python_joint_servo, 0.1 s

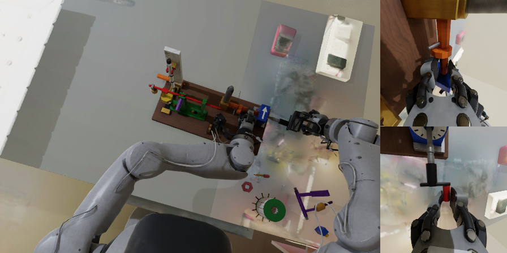R joints -148 56 106 -55 -37 -41 -33, 578 -334 76, 31 48 -82, 95 -6 32, 16. L joints 2 -106 21 -60 -117 -11 65, 558 -148 76, 87 -6 -48, 48 -4 88, 19. Camera 242 4 1031, 21 6 -98, 26 -97 0
right.servo_j([-2.591, 0.978, 1.842, -0.967, -0.653, -0.715, -0.577])
right.gripper.move(0.016)
left.servo_j([0.035, -1.851, 0.360, -1.041, -2.043, -0.197, 1.136])
left.gripper.move(0.019)

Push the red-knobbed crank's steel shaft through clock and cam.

right.servo_j([-2.591, 0.979, 1.842, -0.966, -0.654, -0.716, -0.577])
right.gripper.move(0.000)
left.gripper.move(0.000)
